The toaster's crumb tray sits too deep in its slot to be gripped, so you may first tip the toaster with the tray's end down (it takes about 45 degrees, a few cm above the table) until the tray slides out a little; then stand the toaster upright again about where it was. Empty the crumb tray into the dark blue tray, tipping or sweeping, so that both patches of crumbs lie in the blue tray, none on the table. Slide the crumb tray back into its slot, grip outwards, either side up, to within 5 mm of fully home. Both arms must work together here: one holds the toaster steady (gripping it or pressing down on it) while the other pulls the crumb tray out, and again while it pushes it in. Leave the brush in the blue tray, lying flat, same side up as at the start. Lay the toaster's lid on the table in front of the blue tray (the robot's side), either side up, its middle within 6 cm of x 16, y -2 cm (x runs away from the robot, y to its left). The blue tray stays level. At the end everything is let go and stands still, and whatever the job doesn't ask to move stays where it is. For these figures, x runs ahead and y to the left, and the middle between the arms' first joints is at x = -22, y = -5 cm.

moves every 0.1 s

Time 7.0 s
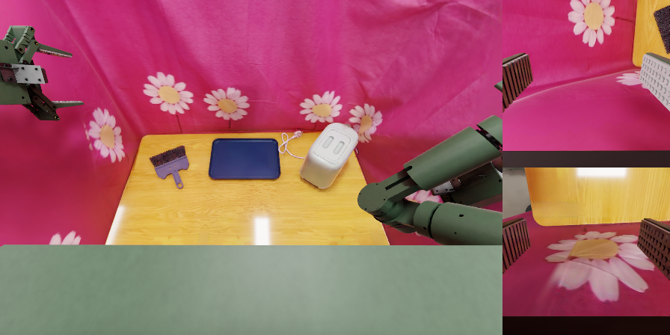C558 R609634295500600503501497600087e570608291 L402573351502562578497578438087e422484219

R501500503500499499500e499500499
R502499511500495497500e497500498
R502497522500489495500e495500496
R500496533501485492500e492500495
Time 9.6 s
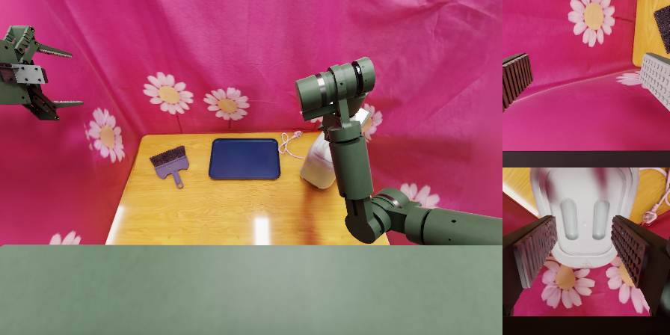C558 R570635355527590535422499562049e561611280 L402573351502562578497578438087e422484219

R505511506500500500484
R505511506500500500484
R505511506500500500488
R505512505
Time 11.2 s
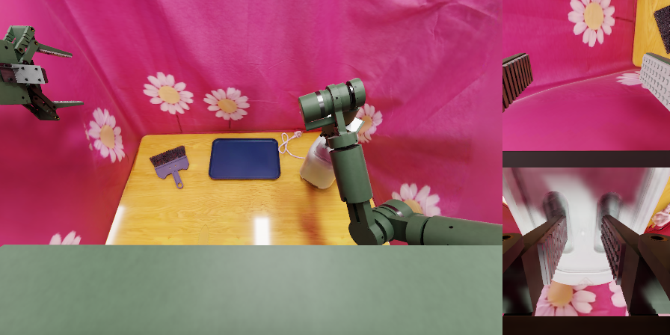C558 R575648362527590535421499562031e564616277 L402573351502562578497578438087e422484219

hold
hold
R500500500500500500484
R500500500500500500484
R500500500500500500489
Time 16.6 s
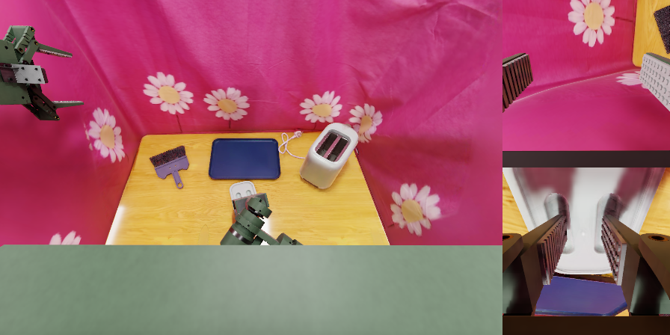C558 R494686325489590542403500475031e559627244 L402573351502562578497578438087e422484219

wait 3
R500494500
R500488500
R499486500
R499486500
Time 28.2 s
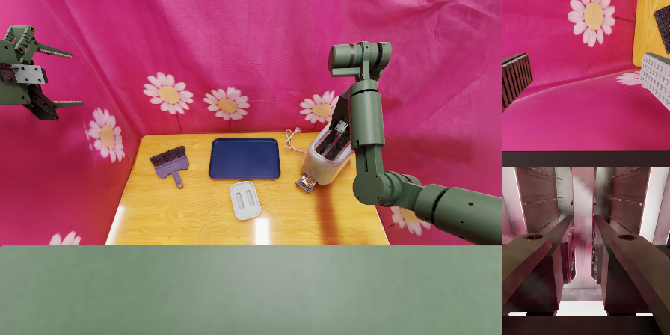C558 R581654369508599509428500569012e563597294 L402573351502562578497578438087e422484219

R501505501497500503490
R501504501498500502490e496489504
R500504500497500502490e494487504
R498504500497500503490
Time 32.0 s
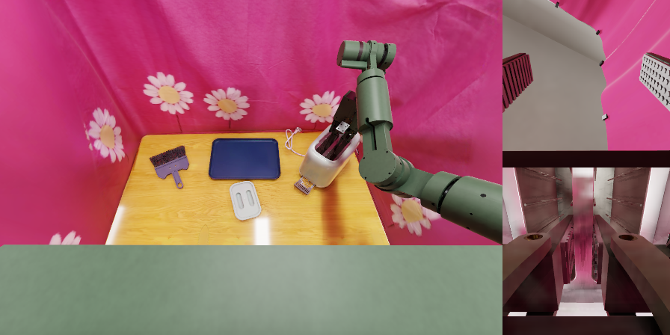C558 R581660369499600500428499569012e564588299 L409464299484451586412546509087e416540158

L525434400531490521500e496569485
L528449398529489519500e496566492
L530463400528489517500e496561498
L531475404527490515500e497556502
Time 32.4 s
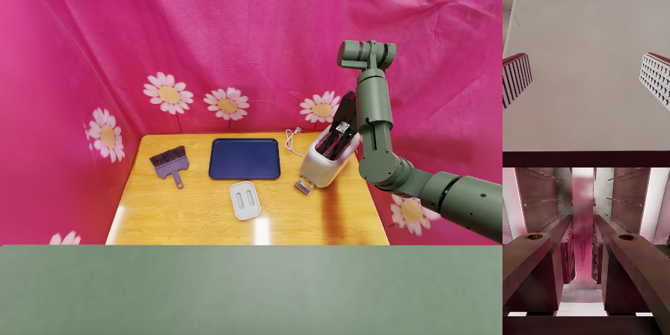C558 R581660369499600500428499569012e564588299 L421444255491415553401515507087e414567154

L529487414523491513500e497549506
L526495425520491511500e497542507
L522500440516493508500e498532507
L516502457512495506500e499523506
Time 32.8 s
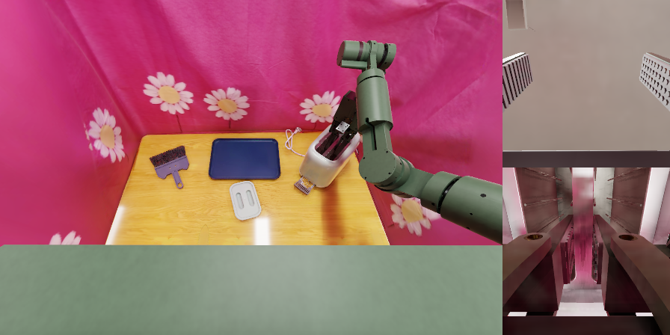C558 R581660369499600500428499569012e564588299 L431442226500404527400499497087e413583157

L509502476507497503500e499512504
L503501492e500504501
hold
hold
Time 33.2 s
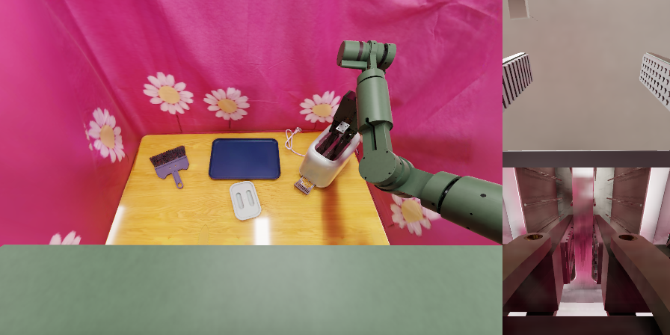C558 R581660369499600500428499569012e564588299 L433442222501403522400498495087e413587158

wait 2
L500499491502498501500e499503501
L499499465510494502500e499512504
L499502430520488502500e500524510
L501511400528482502500e501535516
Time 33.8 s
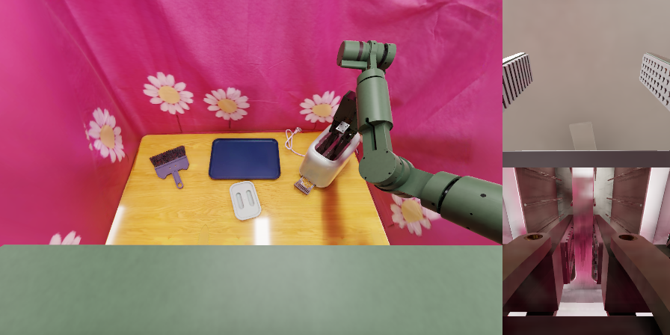C558 R581660369499600500428499569012e564588299 L432443199502400501402498480087e413594161

L504528377535477501500e501543523
L509552362541474499500e501548530
L515579360544472497500e501550537
L520607367547472494500e501550544
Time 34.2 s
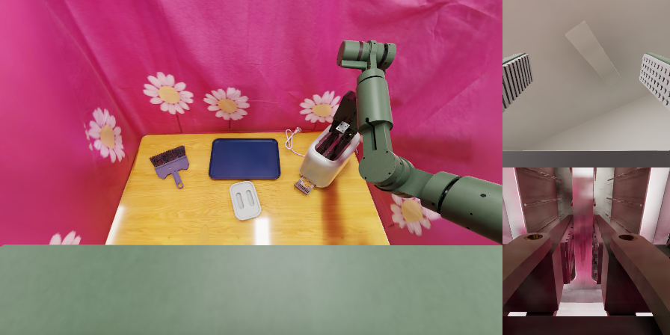C558 R581660369499600500428499569012e564588299 L437471140511419442419526448087e414614175

L526630385549473492500e502546548
L530643412549475489500e502540551
L531647441547477488500e502534552
L531640469542480487500e501529553
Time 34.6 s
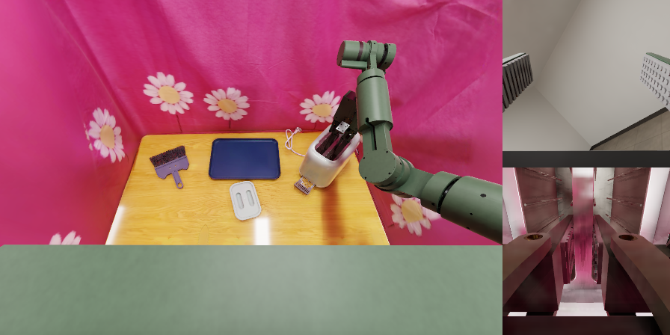C558 R581660369499600500428499569012e564588299 L450533106532473409448575459087e415630196

L528627489538485488500e501522548
L523602504532488491500e502514538
L517573510523492493500e502509528
L509540508513496495500e500505518
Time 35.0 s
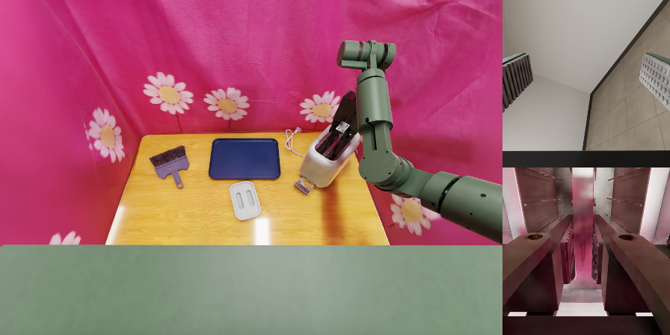C558 R581660369499600500428499569012e564588299 L459572106545506411464592488087e416636211

L503515503505498498500e500502506
L500502500
hold
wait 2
L501510501503500500500e500501505
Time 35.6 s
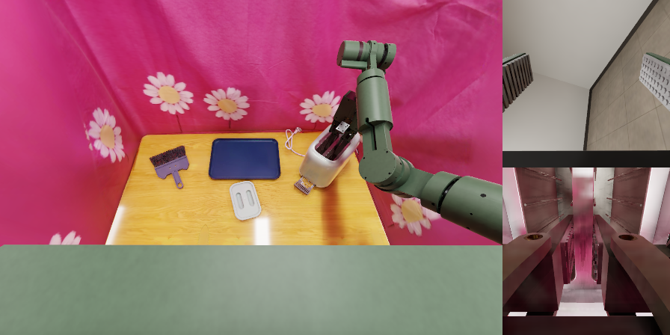C558 R581660369499600500428499569012e564588299 L460575107546509412465593491087e416637214

L504537507511499499500e500504515
L508571517521498497500e499506529
L510600532531497496500e499507541
L511620554540497495500e499505550
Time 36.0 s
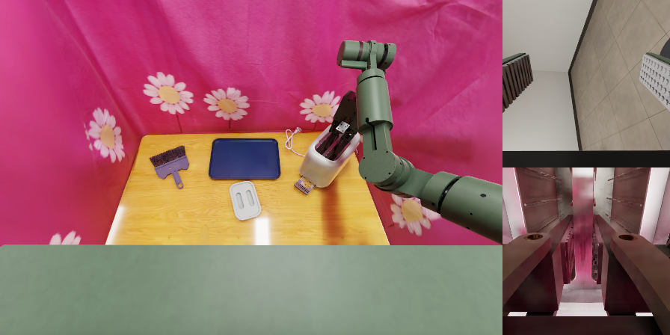C558 R581660369499600500428499569012e564588299 L464610118550539423469592526087e416639227

L510629579546499495500e499502560
L509627606550500495500e499497567
L506614632553501496500e498490571
L503593651554502498500e498483570
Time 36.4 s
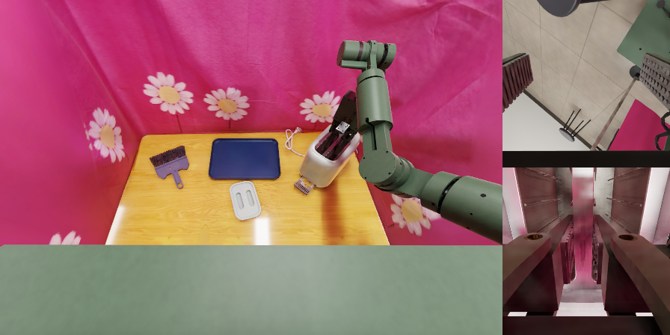C558 R581660369499600500428499569012e564588299 L468663169555579471476548584087e416636255

L500565661554503499500e498476568
L497536661552502501500e499472561
L494511650547501503500e499469554
L493492630541501503500e499469546
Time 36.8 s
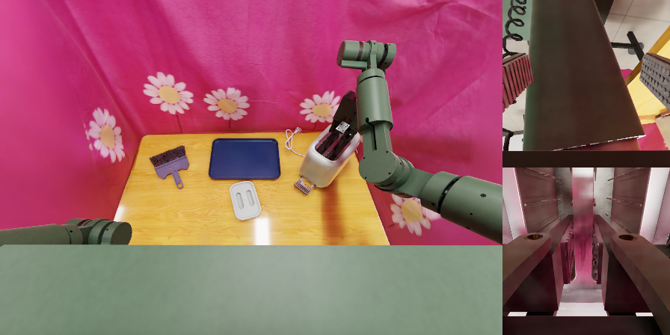C558 R581660369499600500428499569012e564588299 L467676236554578532478476595087e415625279

L493481605534501503500e499471537
L494479575525500503500e499478526
L496486541514500502500e499487514
L498495514505500501500e500494506
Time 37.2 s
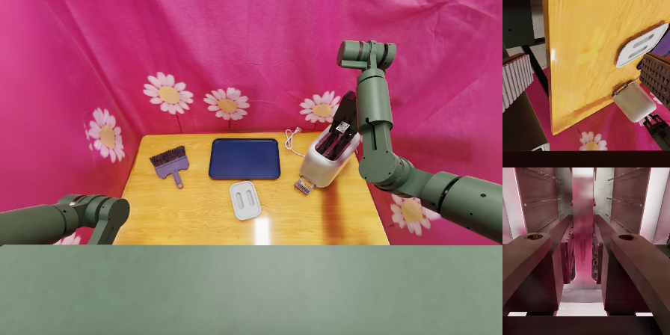C558 R581660369499600500428499569012e564588299 L465669264552565555480447582087e415617290

L500499503
hold
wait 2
L504502508502500499500e500496505
L517504532507499498500e499485515
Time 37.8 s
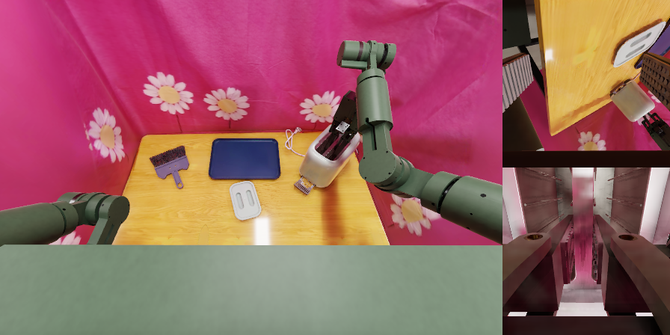C558 R581660369499600500428499569012e564588299 L467670268552563557479444580087e416614292

L531503564514497496500e499472526
L540497595520495495500e500461531
L545484618522493495500e499453533
L542468628522492495500e498449530
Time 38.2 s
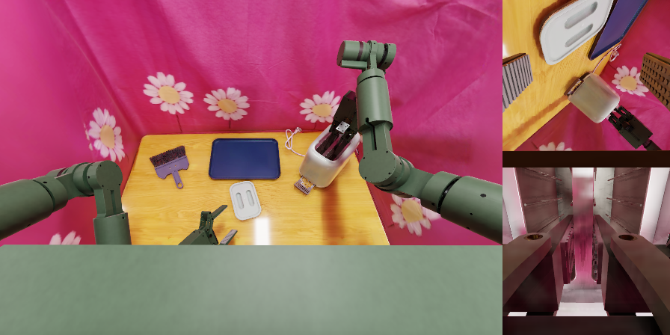C558 R581660369499600500428499569012e564588299 L486666311550540577468426559087e415598304

L535456621520493495500e498451524
L524454599515494496500e498459517
L513467561509496498500e498474510
L504486522504499499500e499491503
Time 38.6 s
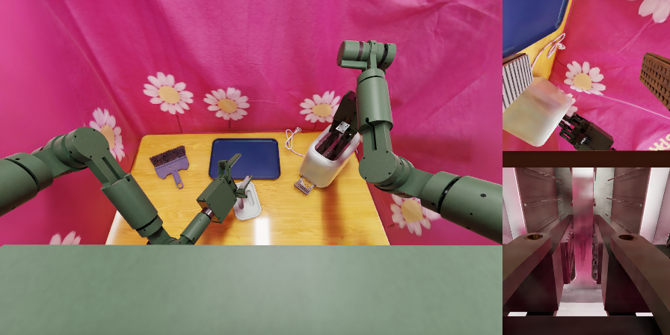C558 R581660369499600500428499569012e564588299 L495651346546522586461418542087e415583311

L500497503
hold
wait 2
L505504501497499499500e502501499
L518514502491496498500e507506497
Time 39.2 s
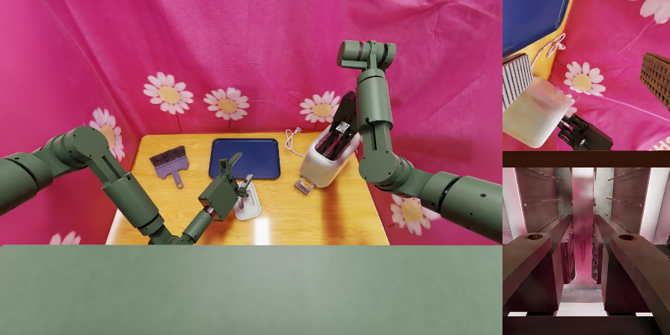C558 R581660369499600500428499569012e564588299 L497653346545525586459420545087e416584310

L533526501483493495500e514512494
L546535496475491491500e518515491
L557537487469490488500e521517489
L562535476465490486500e521518487
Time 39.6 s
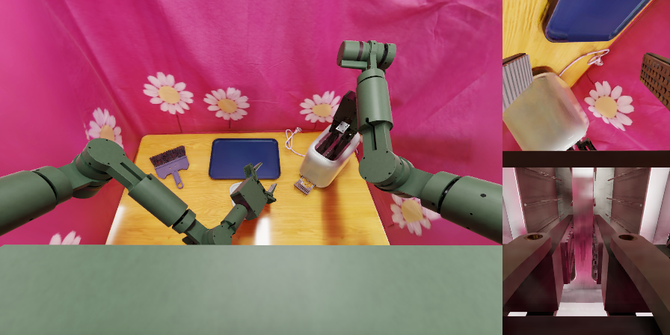C558 R581660369499600500428499569012e564588299 L519668342539554575442451565087e423590307

L563527469464490484500e520517487
L559518467466491483500e517515488
L549508471474494486500e513512490
L529502482485496492500e508507494
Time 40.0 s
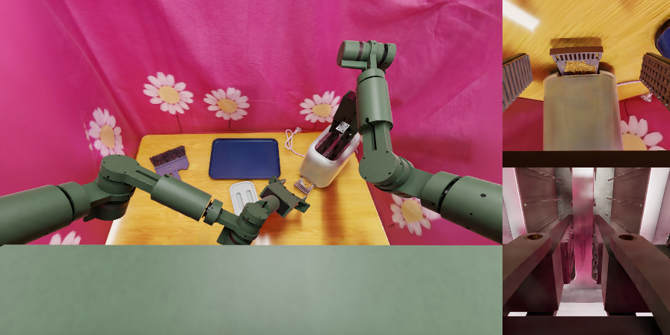C558 R581660369499600500428499569012e564588299 L542674330546573550428497570087e429595302

L510500494495499497500e503502498
hold
hold
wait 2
L503504503
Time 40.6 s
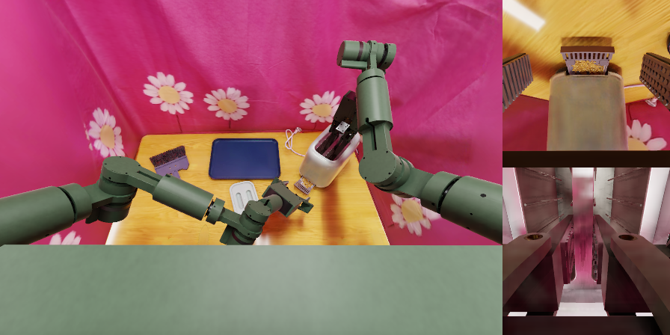C558 R581660369499600500428499569012e564588299 L543675329547574549428500569087e430595302

L506507507
L506508508500500500493e510490500
L506508508500500500493e511487501
L507506510500500500494
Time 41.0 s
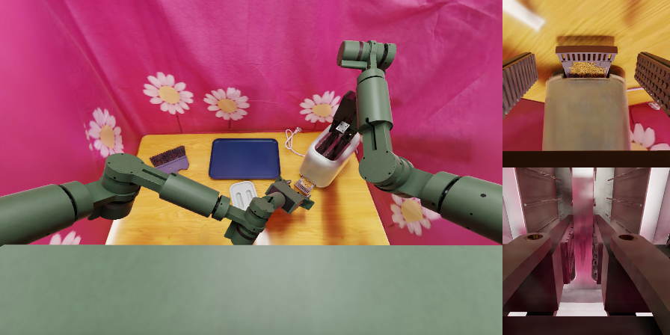C558 R581660369499600500428499569012e564588299 L546678333547574548428500569080e433593301

L507508508
L504506505
L504506504e509494498
L506509506e512494496
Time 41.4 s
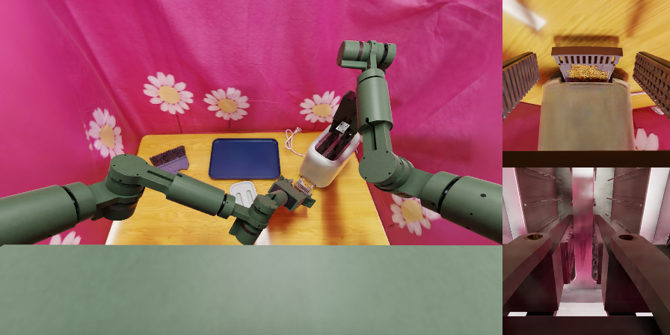C558 R581660369499600500428499569012e564588299 L549682335547574548428501569079e436592300

L507508508
L507509507
L504507504
L504507504
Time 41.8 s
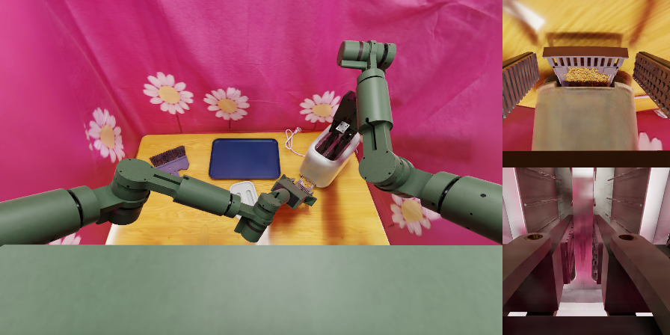C558 R581660369499600500428499569012e564588299 L551685338547574548428501569079e440593297

L506509506
L503506504500500500496
hold
hold
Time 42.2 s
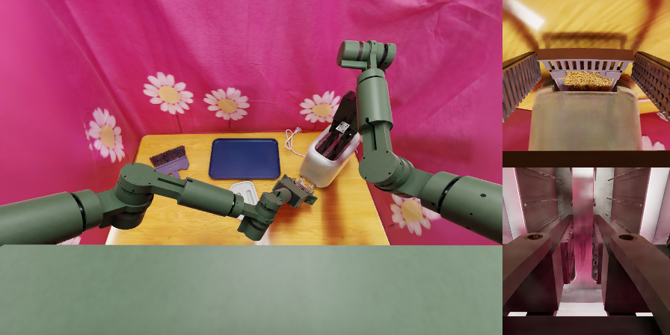C558 R581660369499600500428499569012e564588299 L553687339547574548428501569076e441594296

hold
hold
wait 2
L500500500500500500483
L500500500500500500483
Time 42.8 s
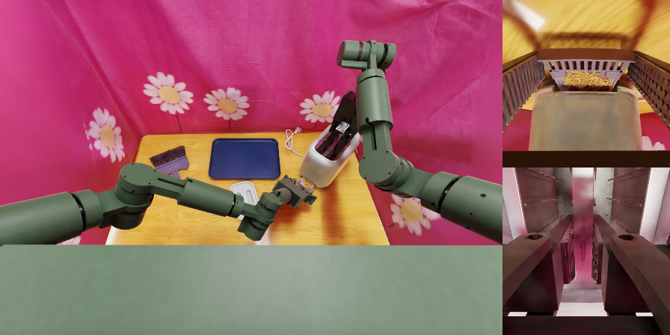C558 R581660369499600500428499569012e564588299 L553687339547574548428501569069e441594296

L500500500500500500488
L500500500500500500492
L500500500500500500492
L500500500500500500492
L497500497
L494500494
